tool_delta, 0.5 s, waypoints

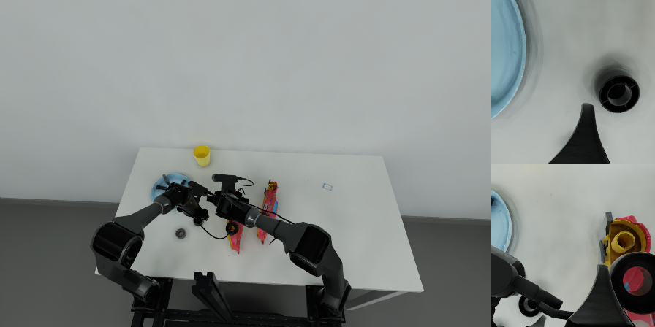R -69 868 453, -3 83 56, 100 6 -4, 45. L -201 953 419, 6 99 10, 87 0 -49, 62. Camera 1023, -1 82 57, 100 1 0

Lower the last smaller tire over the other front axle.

R507502500500503499488 L500500500500500500501
